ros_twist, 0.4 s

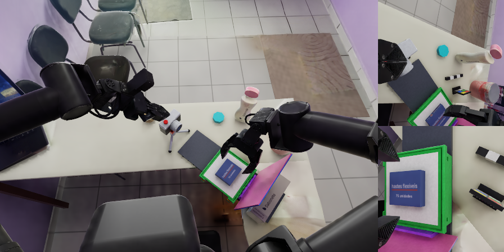R 322 -246 103, -26 22 -94, -66 -75 0, 84. L 477 -2 218, 13 -63 -77, -98 -21 0, 0. Camera 81 -72 919, 45 -2 -89, -4 -100 0

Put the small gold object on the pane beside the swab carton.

right_twist: {linear: {x: 0.021, y: -0.025, z: 0.046}, angular: {x: 0.00, y: 0.01, z: 0.00}}
right_gripper: {position: 0.084}
left_twist: {linear: {x: 0.000, y: 0.000, z: 0.000}, angular: {x: 0.00, y: 0.00, z: 0.00}}
left_gripper: {position: 0.000}
